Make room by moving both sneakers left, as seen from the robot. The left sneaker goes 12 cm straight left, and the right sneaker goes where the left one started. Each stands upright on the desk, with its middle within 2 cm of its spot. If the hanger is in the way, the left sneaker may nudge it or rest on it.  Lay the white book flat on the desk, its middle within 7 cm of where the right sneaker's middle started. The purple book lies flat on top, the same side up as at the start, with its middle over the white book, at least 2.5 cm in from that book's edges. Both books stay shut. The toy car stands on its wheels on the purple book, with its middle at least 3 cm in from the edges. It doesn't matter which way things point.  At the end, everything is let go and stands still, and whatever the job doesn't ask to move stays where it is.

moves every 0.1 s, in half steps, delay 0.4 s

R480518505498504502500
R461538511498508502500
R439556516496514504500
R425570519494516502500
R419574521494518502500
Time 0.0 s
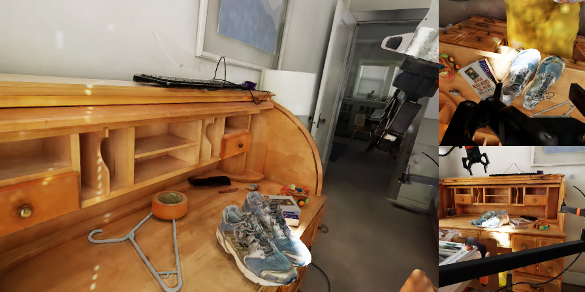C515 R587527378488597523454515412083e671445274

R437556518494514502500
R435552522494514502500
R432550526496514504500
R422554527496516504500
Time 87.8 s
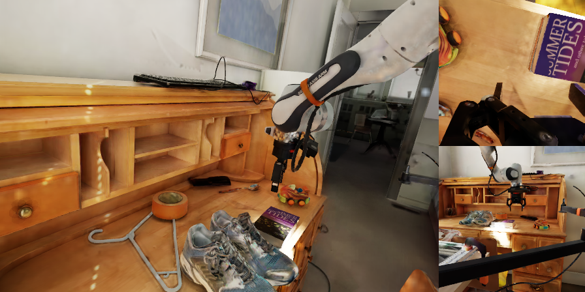C515 R561587452499600501464501407083e608466355

R561508584498482498500
R561508584498484498500
R562506586498484498500
R564506586498484498500
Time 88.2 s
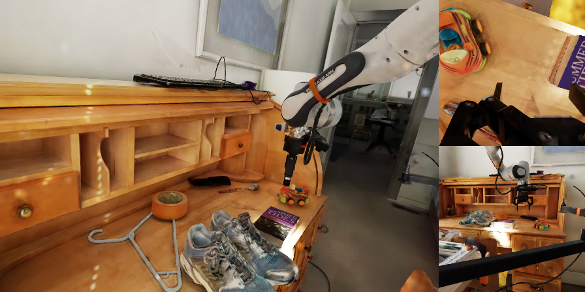C515 R572585461499600501471501404083e612468359

R559506584498484498500
R542510567498488498500
R534518562498486498500
R528522556498484498500
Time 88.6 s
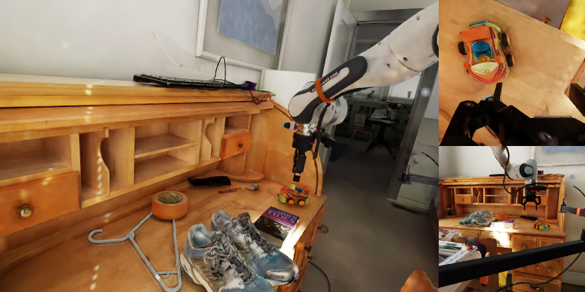C515 R582584471499600501479501402083e615473363

R525524554498484498500
R525524551498486498500
R525522547500488498500
R523520541500490498500
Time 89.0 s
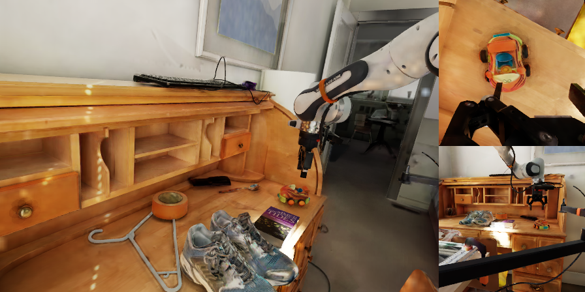C515 R589583478499600501485500401083e618478367

R516522533500490498500
R510526529500490498500
R506528526500488498500
R506530524500488496500
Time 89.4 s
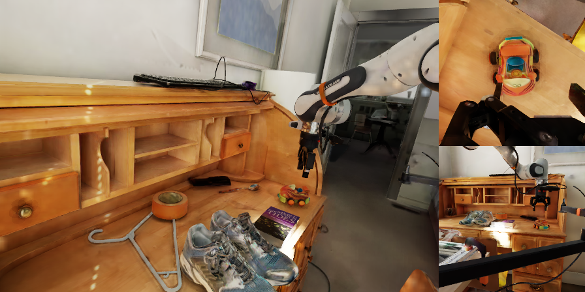C515 R591585483498600500492500400083e619483370

R507526522498490496500
R509520519498494496500
R509514519
R511512517
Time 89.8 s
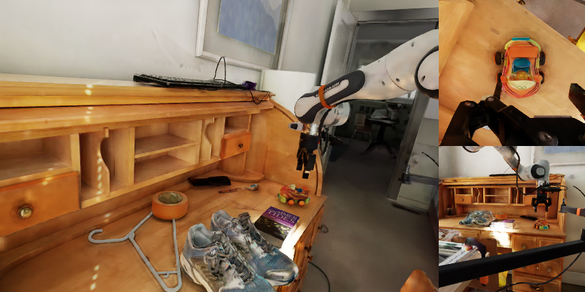C515 R591587485498600501497501400083e620486372

R511512515
R511512513
R509508515
R505502516
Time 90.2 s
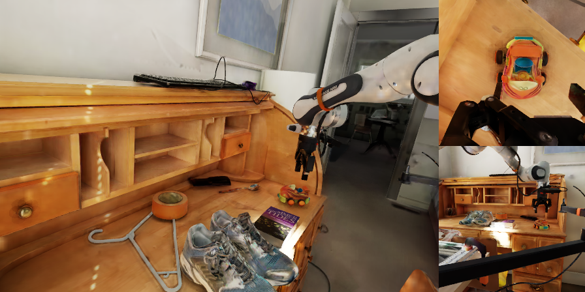C515 R591588485498600500499500400083e620489373

R501496512
R496494506
R496494502
R496496498
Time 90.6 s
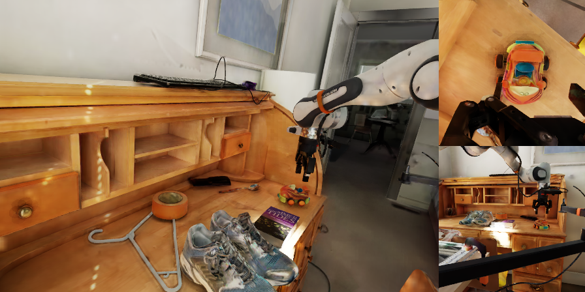C515 R592591486500600499500499400083e620491374

hold
hold
R500500496
R500500496
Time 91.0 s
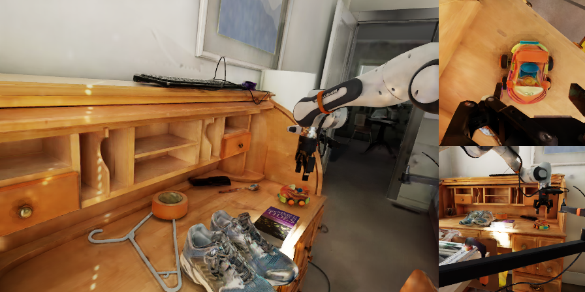C515 R592590488499600500500500400083e621492374

R500500496
hold
hold
R502500496
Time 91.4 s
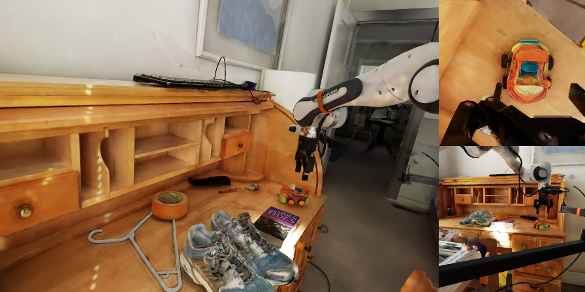C515 R592590487499600500500500400083e621492374

R504500496
R504500498
R504500498
hold
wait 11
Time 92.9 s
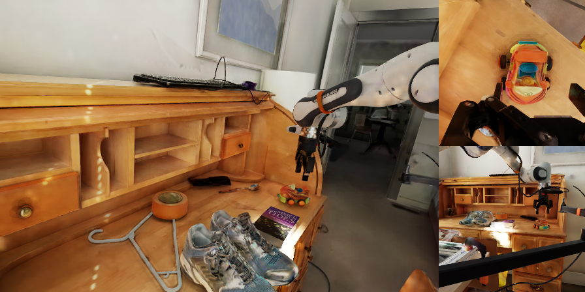C515 R592590487500600499500499400083e620492374

hold
R498522502502502502500
R498542502502504502500
R498560500
R498568502
R496556506
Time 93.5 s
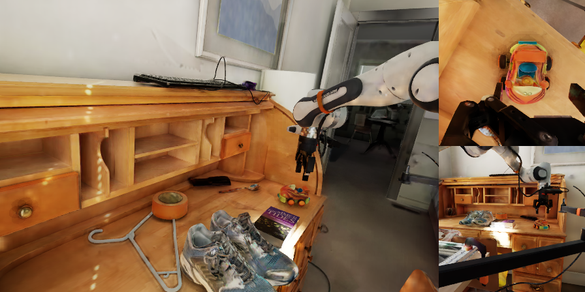C515 R592590487500600500500500400083e620492374

R497552508
R495546510
R495542512
R495536512
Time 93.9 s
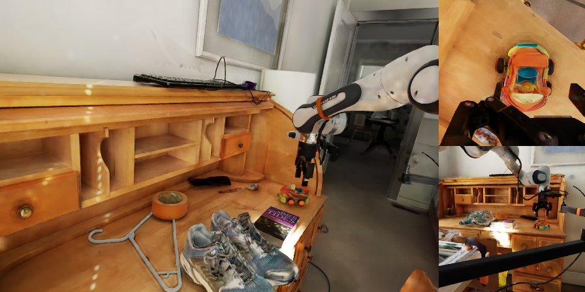C515 R593597486500600500499500400083e620493374

R495534512
R495530514
R493530514
R493530516
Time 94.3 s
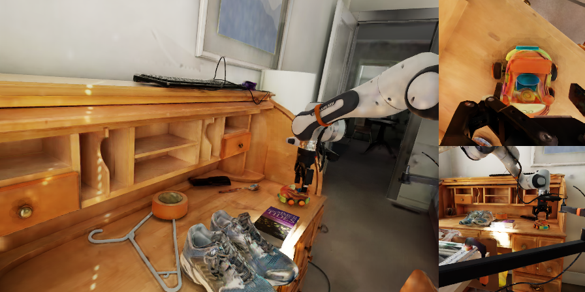C515 R593602485500600500499500400083e620496375

R493532516
R493528516
R493524516
R493518516
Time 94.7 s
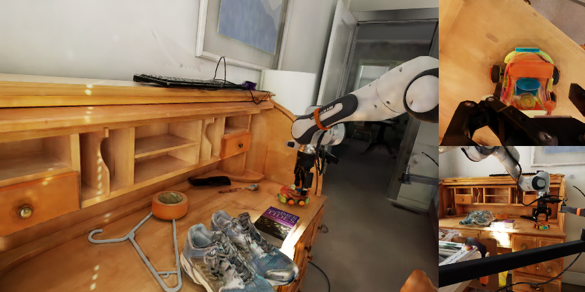C515 R593605485500600500499500400083e620497375

R493514516
R493512516
R493508516
R493502516
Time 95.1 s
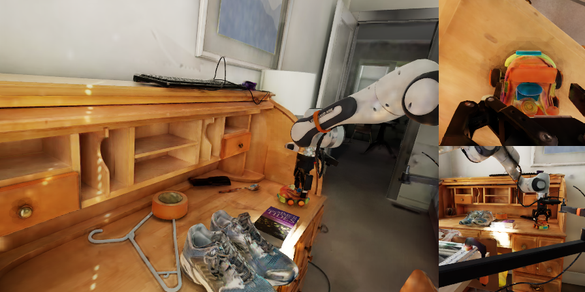C515 R593607485500600499499499400083e620499376

R495494514
R495488510
R498488504
R498492498
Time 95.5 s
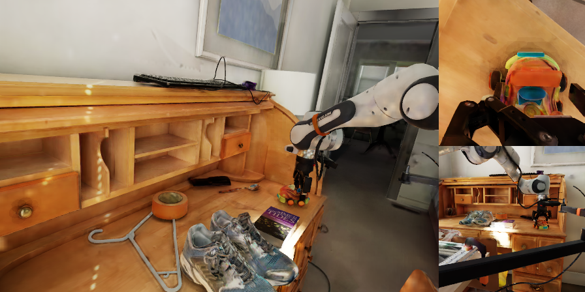C515 R592610486500600500498500400083e620501376

R500496494
R500500494
R500500494
R500500496
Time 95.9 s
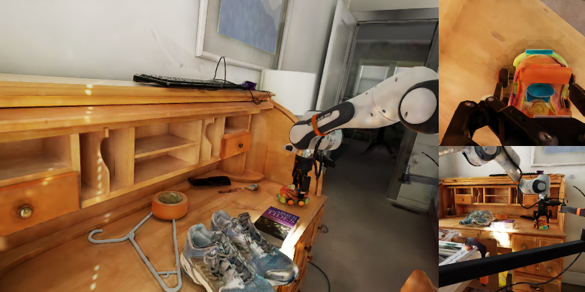C515 R592609488499600501498501400083e620503376

hold
hold
hold
R502498498498502500460
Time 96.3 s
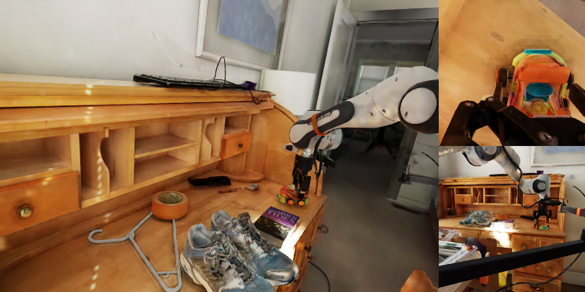C515 R592609487499600501498501400083e620503376

R502498498498502500460
R502498500500500500460
R502498502500500500460
R502500502500500500460
R502500502500500500460
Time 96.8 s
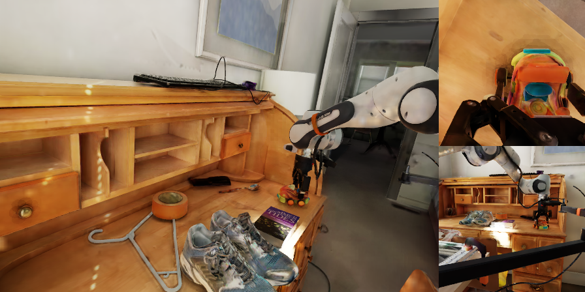C515 R592609487499600500497500400070e620503376

R502500502500500500460
hold
hold
hold
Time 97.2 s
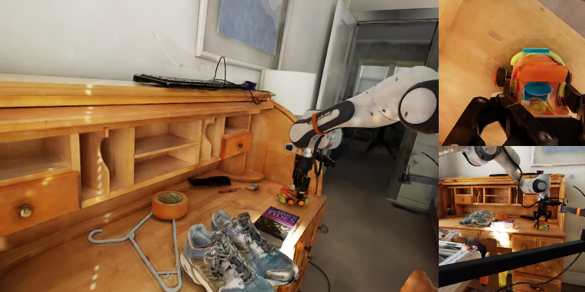C515 R592608487499600500497500400065e620503376

hold
hold
hold
hold
hold
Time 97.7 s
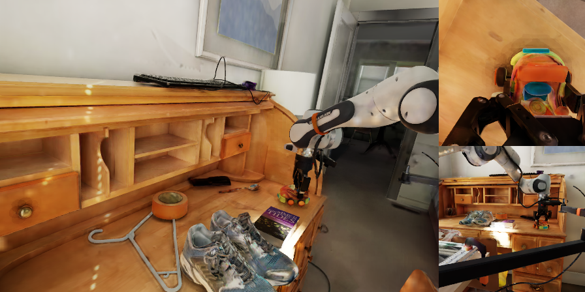C515 R592608487499600500497500400065e620503376

R498476500
R498450500
R498414500
R500382496
R490374473500504498490
R481378449500508498490
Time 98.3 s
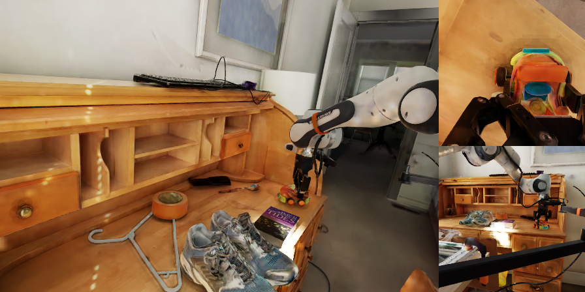C515 R592607488499600500497500400065e620501376

R469416418498514498490
R461452392496518498490
R467480392496518498490
R469492390500520498490
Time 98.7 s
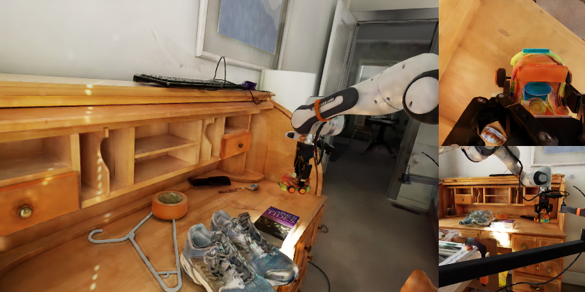C515 R591592489498600502496502400065e620494374

R471494390500520500490
R477492397502518500490
R475488393502520500490
R473486391502522500490
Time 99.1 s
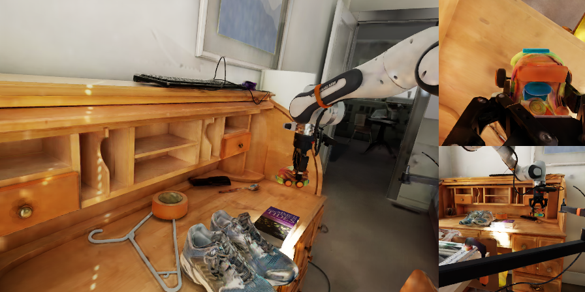C515 R584587478499600499488499401065e617482369

R478484399502520500490
R475484395504520500490
R473486393504520500490
R478486401504518500490
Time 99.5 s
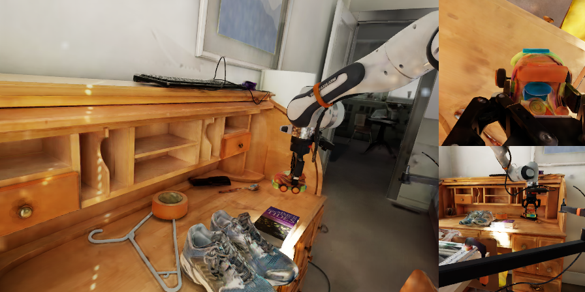C515 R578588467499600499479499402065e615474364

R475486397504520500490
R475486395504520500490
R480486403504520500490
R478486399504520500490
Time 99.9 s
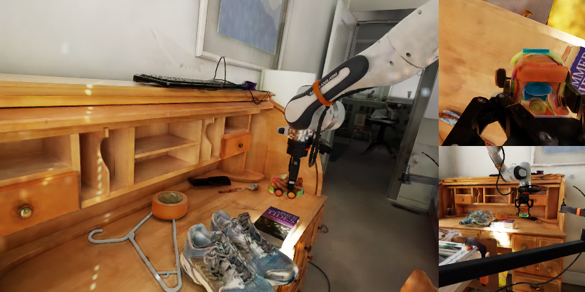C515 R571588455499600499470499405065e613467358

R475486397504520502490
R480486405504518502490
R480492403504518502490
R482496407504518502490
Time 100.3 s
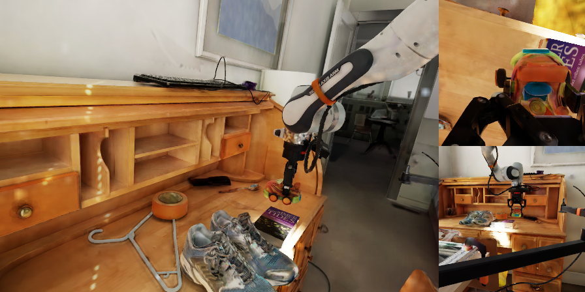C515 R566588444500600499462499408065e611461352

R485500415504518502490
R494510430504514502490
R501516446504510502490
R507518459502508502490
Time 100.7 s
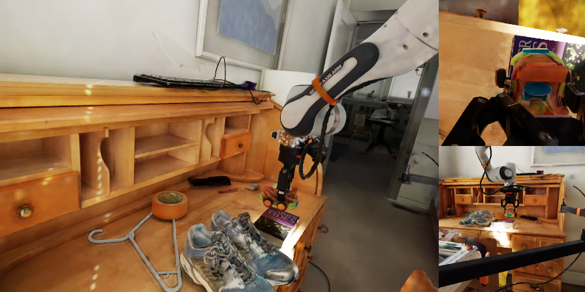C515 R560588433500600499454499411065e609458347

R508516467502506502490
R508510475
R507512480
R505514484
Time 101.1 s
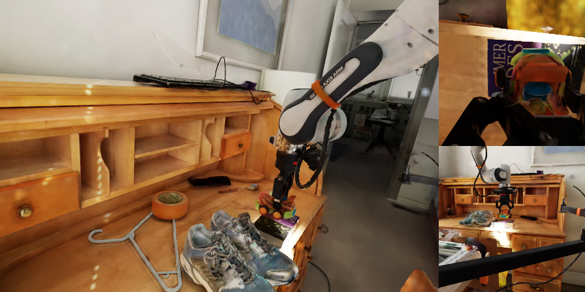C515 R557591426500600499449499414065e608456344

R505518484
R503522486
R503520486
R503514486
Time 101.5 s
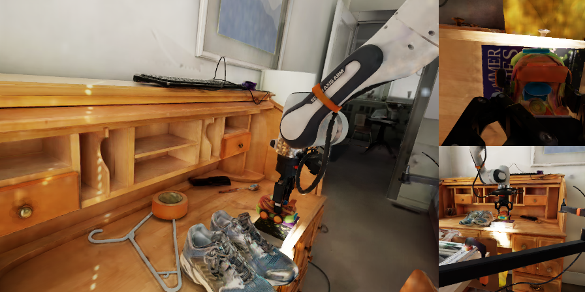C515 R558593424500600499448499414065e607457345

R503508488
R503506486
R503506486
R503506486
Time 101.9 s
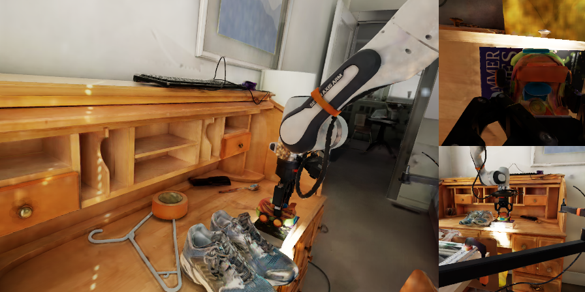C515 R558595424500600499448499414065e607457345

R505506486
R507504484
R509504485
R509504485
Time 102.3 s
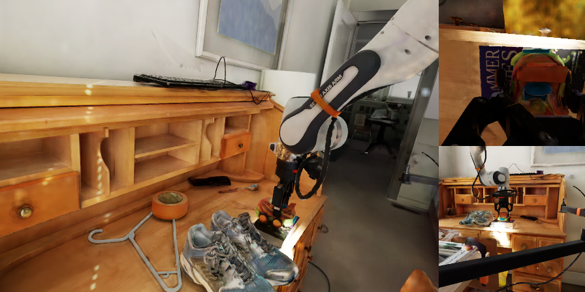C515 R557596424499600500448500414065e607457345

R507502486
R507502486
R505504488
R503504490
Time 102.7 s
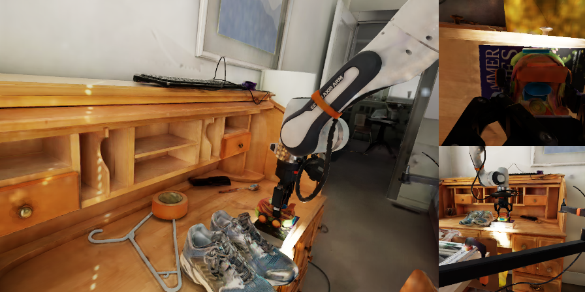C515 R557596424499600501448500415065e607457345

R503504490
R503504490
R501502492
R501502492
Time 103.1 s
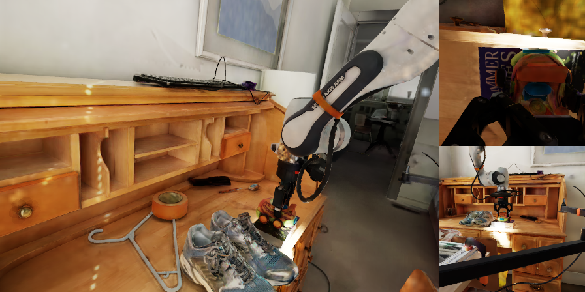C515 R558596424499600501448500415065e607457344

R501502492
R501502492
R501502492
R501502492
R499502492
R500502494
R500502494
R500502494
R500502494
R498502496
R498502496
R498502496
R498502496500500500518
R498502496500500500518
R498502496500500500518
R496498502500500500512
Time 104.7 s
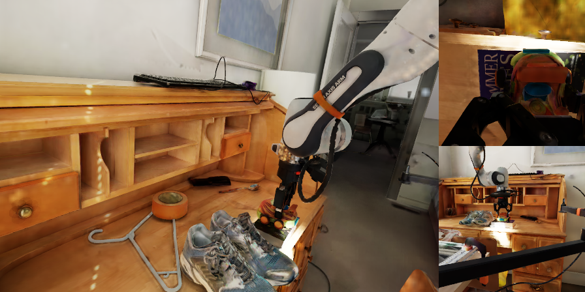C515 R558596423499600501448500415065e607456344

R495492512
R495490514
R497492514
R497492514
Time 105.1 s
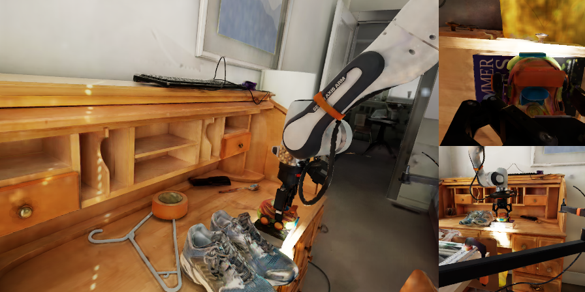C515 R559597420500600499448499415083e607456344

R499494510
R500498506
hold
hold
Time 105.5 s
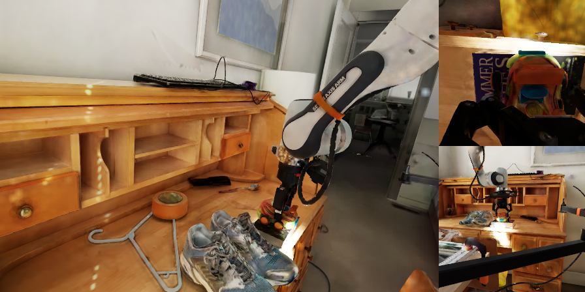C515 R558596422499600500448500415083e607456344

hold
hold
R502476498
R500452498
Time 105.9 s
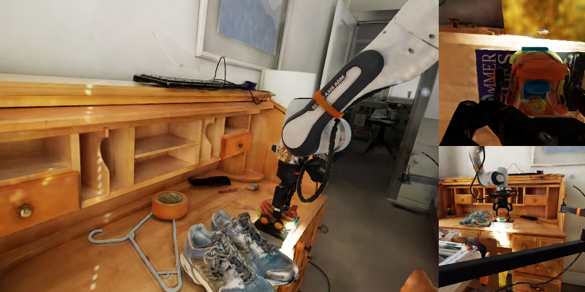C515 R558596423499600501447500415083e607456343

R502422498
R504400496
R517384485
R532380474
R561386454
R586396434
R594416428
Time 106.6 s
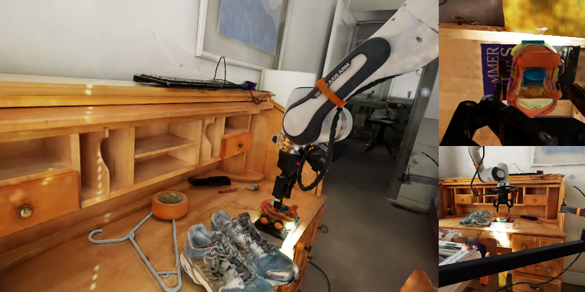C515 R557585424498600501447500415083e610452340

R592428426500496496500
R566454442500494496500
R543474457500494496500
R526490472500494496500
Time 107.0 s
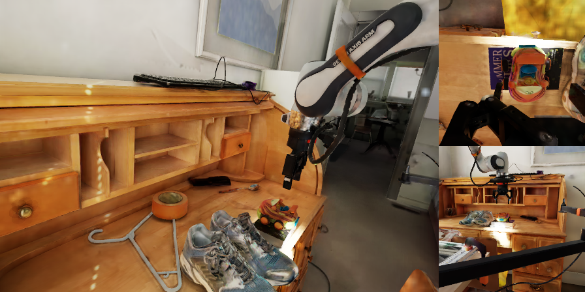C515 R564569420498600500445499416083e617444331

R519500483500494496500
R517502487500494496500
R515500489502494496500
R513498491502494498500
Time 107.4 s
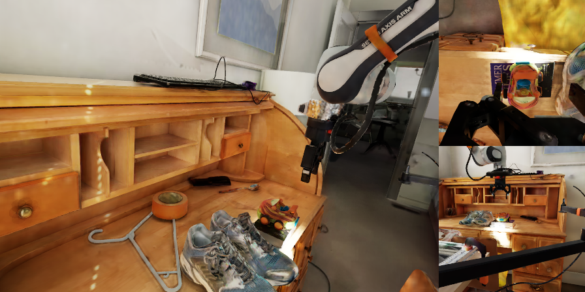C515 R570563414498600500445499416083e623440323

R508496494
R504496498
hold
hold
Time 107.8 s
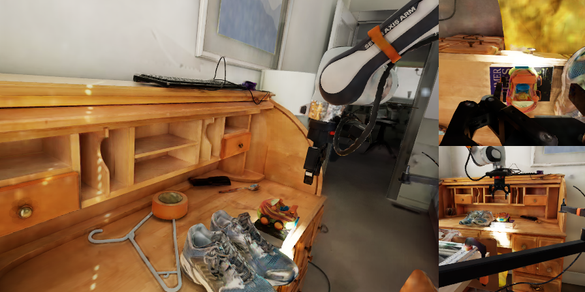C515 R572564413500600500447500415083e624439322

hold
R498502504
R498502504
R498502504
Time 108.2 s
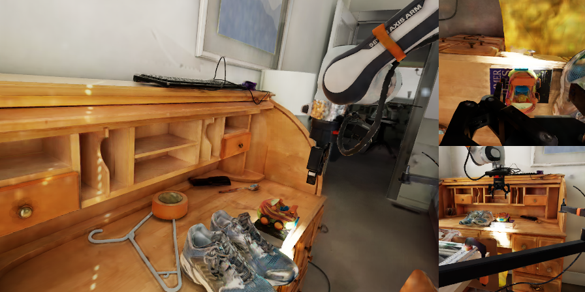C515 R573563412499600500448500415083e625439321

R496502502
R496502502
hold
hold
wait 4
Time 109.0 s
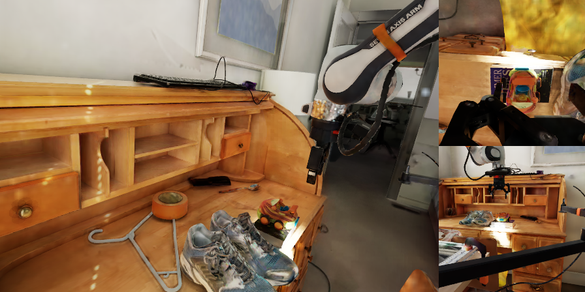C515 R573563412499600501448500415083e625439321

hold
hold
hold
hold
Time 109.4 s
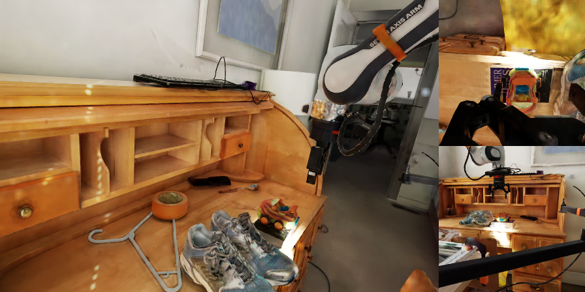C515 R573563412499600501448500415083e625439321

hold
hold
hold
hold
